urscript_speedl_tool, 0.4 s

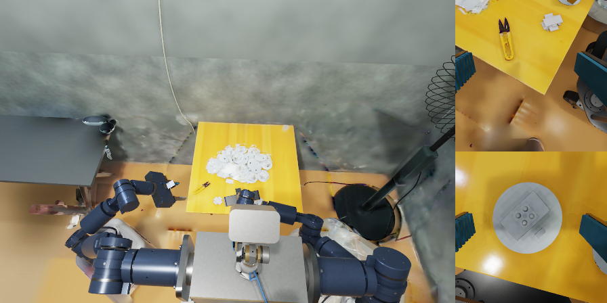R 55 1277 557, -8 94 33, 98 1 22, 84. L -221 1146 548, 57 76 30, 46 1 -89, 80. Camera 1312, 0 83 56, 100 0 0

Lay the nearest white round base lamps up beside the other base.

speedl(in_tool([-0.058, 0.186, -0.151, 0.00, -0.10, -0.01]), a=5) # right
rq_move(23) # right
speedl(in_tool([0.000, 0.000, 0.000, 0.00, 0.00, 0.00]), a=5) # left
rq_move(34) # left
